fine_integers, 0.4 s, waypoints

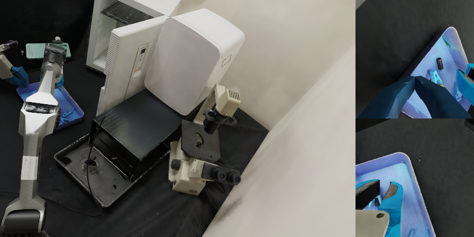R 398 198 69, 21 43 -88, 88 -47 -2, 20. L 329 276 47, 46 -37 -81, 53 -61 59, 0. Camera -109 -565 900, 71 23 -67, 57 -75 35
39782,19806,6920,-24120,-14338,-5959,2037,32892,27599,4724,23840,9327,4156,0

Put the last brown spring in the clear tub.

41032,20952,3704,-23537,-14493,-5429,2066,32730,27803,4435,24015,9383,4164,0
